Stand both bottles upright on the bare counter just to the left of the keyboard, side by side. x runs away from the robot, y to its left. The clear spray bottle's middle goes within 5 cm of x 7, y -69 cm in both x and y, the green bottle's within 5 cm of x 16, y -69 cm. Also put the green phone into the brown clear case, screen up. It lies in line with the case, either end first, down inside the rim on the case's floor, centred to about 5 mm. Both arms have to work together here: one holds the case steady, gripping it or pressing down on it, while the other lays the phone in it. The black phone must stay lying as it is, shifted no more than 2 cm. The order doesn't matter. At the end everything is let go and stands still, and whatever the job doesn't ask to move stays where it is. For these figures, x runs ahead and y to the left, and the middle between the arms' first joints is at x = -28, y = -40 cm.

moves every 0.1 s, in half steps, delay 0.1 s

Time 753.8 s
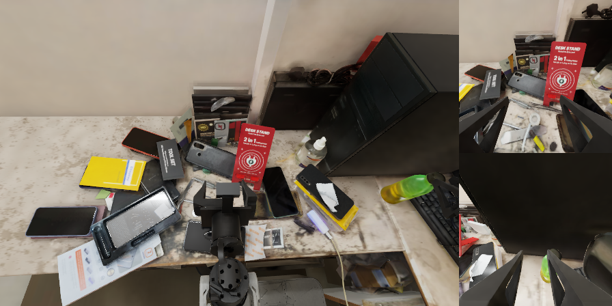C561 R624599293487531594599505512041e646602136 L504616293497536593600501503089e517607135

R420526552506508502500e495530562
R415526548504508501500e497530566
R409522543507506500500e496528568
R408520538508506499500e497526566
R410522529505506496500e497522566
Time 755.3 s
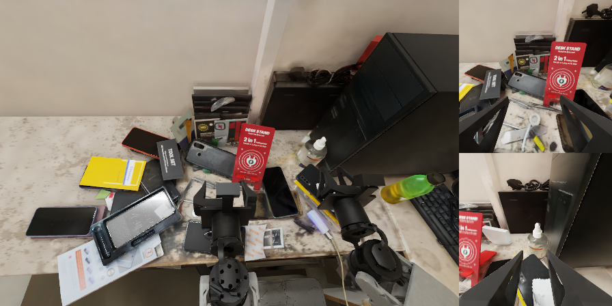C561 R573612303501522598600501499041e643614169 L504616293497536593600501503089e517607135

hold
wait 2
R503504510
R502506517
R501514538e458508503
R502518557e446510511
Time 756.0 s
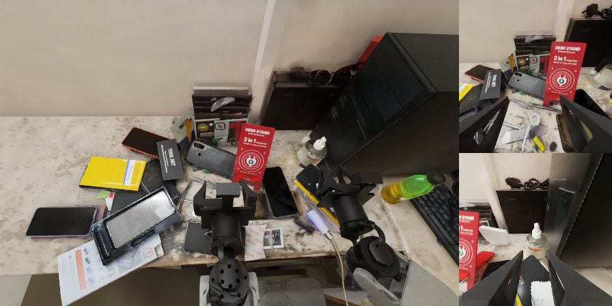C561 R573614307499522598600500501041e642614171 L504616293497536593600501503089e517607135

R503522565
R488520564
R498512564
R504506561e468506538
R499502544e469504524
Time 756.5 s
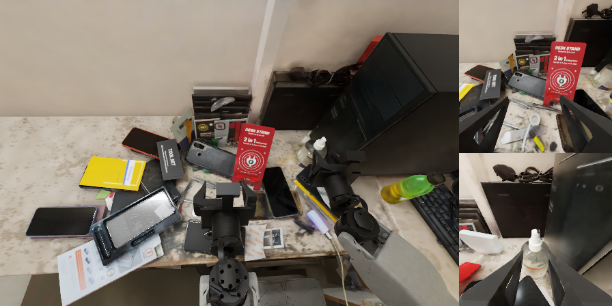C561 R575619322501522598600500499041e635616178 L504616293497536593600501503089e517607135

R493504532
R492504517
R496502512
R496498505501500498474
R496498502503500500474
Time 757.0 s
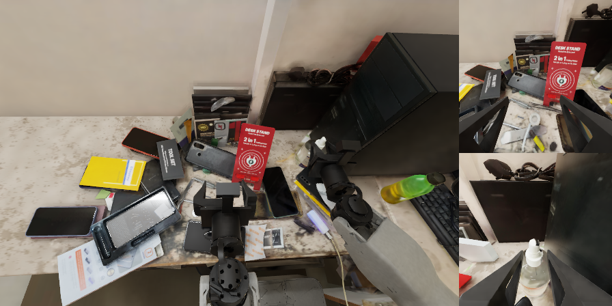C561 R574620327501522598600500499029e632616182 L504616293497536593600501503089e517607135

R497498500502500501486
R497498500500500500489
R497498500500500500489
R497498500500500500489
R499488502
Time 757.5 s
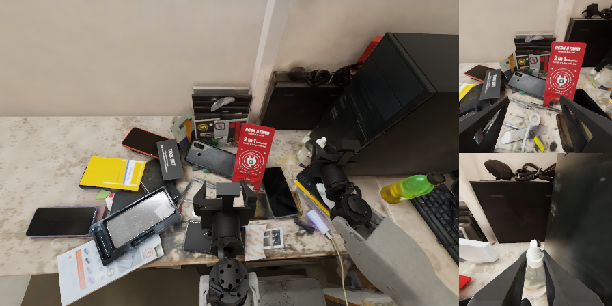C561 R574620327501522598600500499026e631616182 L504616293497536593600501503089e517607135

R500480500
R499458502
R496434502
R496408505
R498396506506500502490
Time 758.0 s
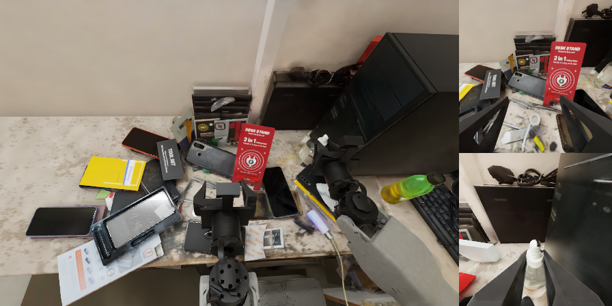C561 R573612326501524597600498499026e630617183 L504616293497536593600501503089e517607135

R501412506e475502509
R502432507e475502506
R500464503
R498482499
R500488500
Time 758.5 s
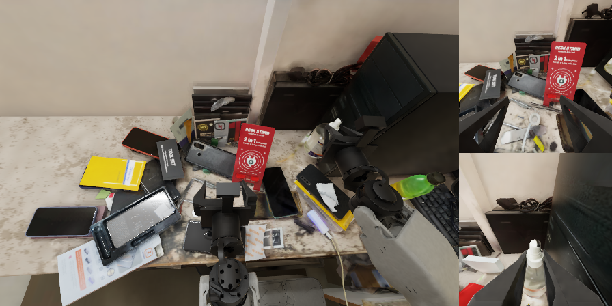C561 R574600327501523597600499499026e627617185 L504616293497536593600501503089e517607135

R500490500
R500490500
R500490500
R500490500
R500494500
R500496500
hold
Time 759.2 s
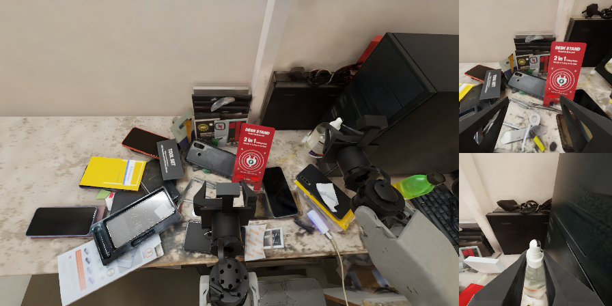C561 R574599327501522598600499499026e628617184 L504616293497536593600501503089e517607135

hold
R500498487500496500490
R499498472500494500490
R501502446500490500490
R505510428497486500490
R506514424497486500490
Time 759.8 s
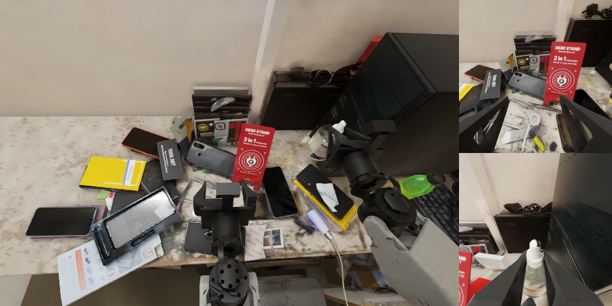C561 R573597319495521598600500505026e633616179 L504616293497536593600501503089e517607135

R512512426498486499490
R515508425498486499490
R517506425498488499490
R529510429498490499490
R538510434497492500490
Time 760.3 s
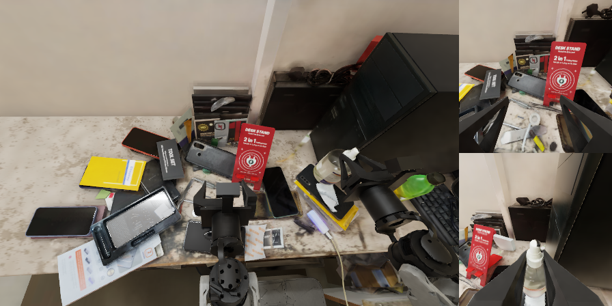C561 R576598302484521596599500516026e647612164 L504616293497536593600501503089e517607135

R542510442498494499490
R555510451
R560508455498498499490
R567508456
R570510455
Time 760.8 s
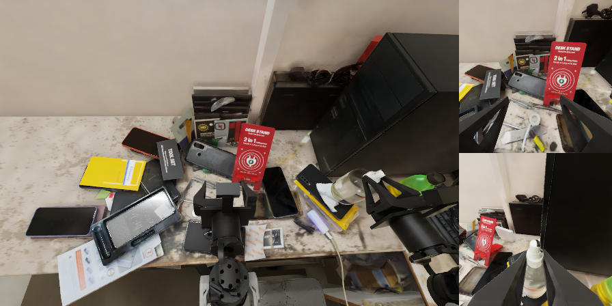C561 R589598290482521596598500519026e662603152 L504616293497536593600501503089e517607135

R567512456
R569512457
R542510472
R542514475
R555514474
